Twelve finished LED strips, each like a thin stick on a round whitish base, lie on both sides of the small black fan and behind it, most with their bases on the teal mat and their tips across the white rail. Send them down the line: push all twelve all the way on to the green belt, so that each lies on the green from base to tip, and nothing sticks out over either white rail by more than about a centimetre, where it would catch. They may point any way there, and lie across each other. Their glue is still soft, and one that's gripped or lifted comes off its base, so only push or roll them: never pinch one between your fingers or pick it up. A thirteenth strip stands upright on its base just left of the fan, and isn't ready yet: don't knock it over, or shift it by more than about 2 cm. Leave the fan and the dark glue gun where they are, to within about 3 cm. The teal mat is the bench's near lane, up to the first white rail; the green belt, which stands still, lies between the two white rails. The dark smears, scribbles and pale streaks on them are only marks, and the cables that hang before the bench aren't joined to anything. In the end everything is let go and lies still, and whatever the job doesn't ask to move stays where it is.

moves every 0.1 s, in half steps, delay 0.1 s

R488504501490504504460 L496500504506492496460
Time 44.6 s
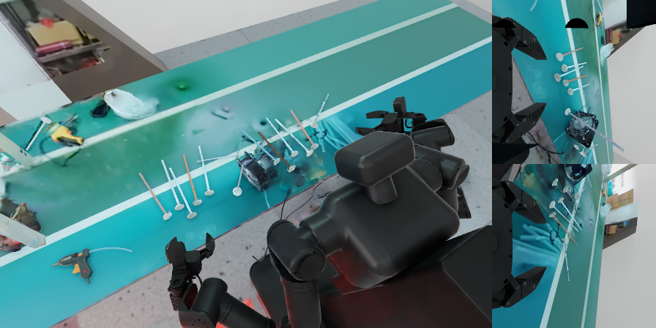C558 R633729450435558550563503578108e677710335 L453734318490559580599498514108e536712238

R478506505482506507460 L492502506512484495460
R470500507482506509460 L490502508514482493460
R472502509482508509460 L490502508514482493460e520496499
R470504509480510509460 L490502506514480493460e520492493
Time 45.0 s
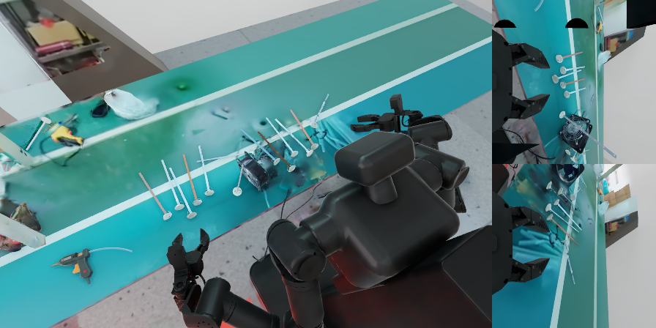C558 R629731450435561545567518572062e675712341 L450733320482551584597492525062e540714241

R470502509482510507460 L494510500510482490460
R470502509484512507460 L494508506512484491460
R468502509482514509465 L490502510514482491466e516498501
R468500509484514509478 L490504508514482491478e513484481
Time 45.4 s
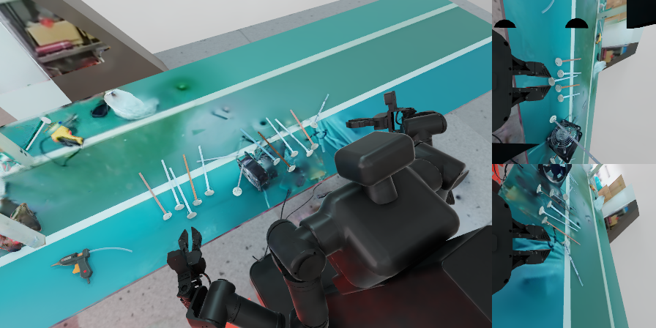C558 R624733451436564542572532562008e671713350 L448734322474544586592483536008e544713242

R470500509484516507492 L492512502512484489492
R470504509484518507500 L492510504513484487500
R482504507482520507500e541472524 L492508504512484489500e507484480
R478504505478526507500e521482525 L492510504512484489500e505482478
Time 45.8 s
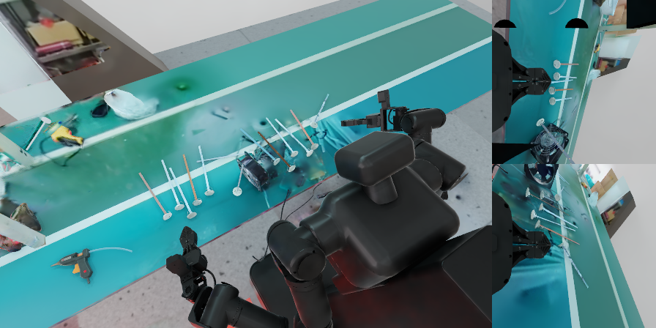C558 R618735453437565542575540552000e669714355 L446734323467538586585472545000e546711240

R474502505478530509500e495496524 L492512506513484487500
R476498505480528509500 L494508506510486488500
R474500507480530511500e474512511 L490506506513486487500e502492490
R468502509481530513500 L488508507515484485500
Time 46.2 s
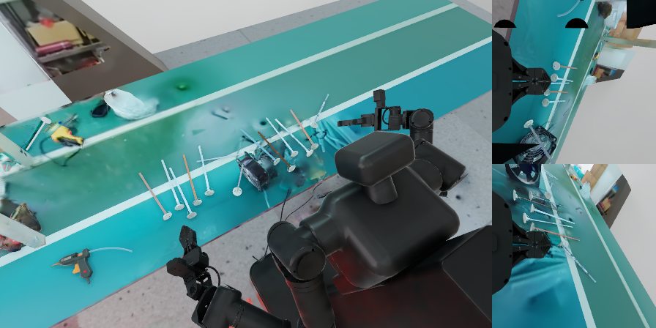C558 R614735454442567546581548533000e669713358 L444735324460533586577460551000e547709238

R474510503486520507500 L492512506511488486500
R474510501488520507500e509500482 L492508508513486487500e500494494
R474508505488526507500e507502476 L486506507515482483500e498494492
R480514495490516504500 L494510506511488486500
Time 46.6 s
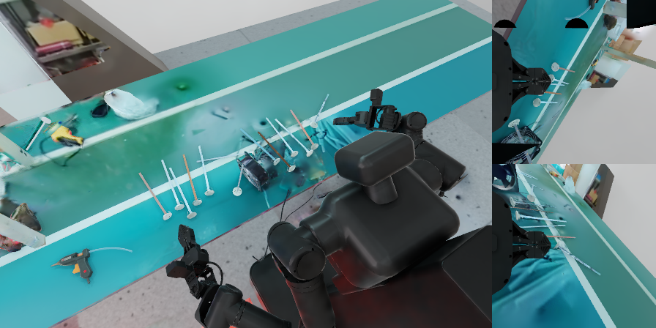C558 R610737456447569549582555512000e665715356 L441736326454529584565447554000e548709237

R474510497492518508500 L492508508511488484500
R476508505490528508500 L486508509515484479500e494500500
R474504499492518508500 L490508508511490486500e489492488
R472500501494520510500e483510483 L490510508509490484500
